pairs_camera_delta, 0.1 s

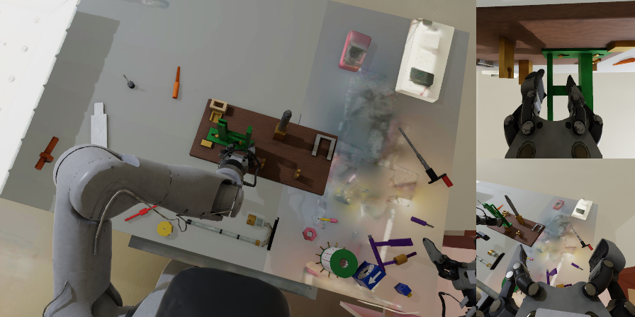R 465 161 693, -12 -88 46, 99 -13 1, 121. L 9 -32 973, 22 -51 83, -95 -31 6, 39. Camera 1031, 0 -21 -98

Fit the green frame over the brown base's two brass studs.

L: position x=-29 y=-2 z=-3 rotation rx=+0.1 ry=-0.1 rz=-0.7 grip=+2
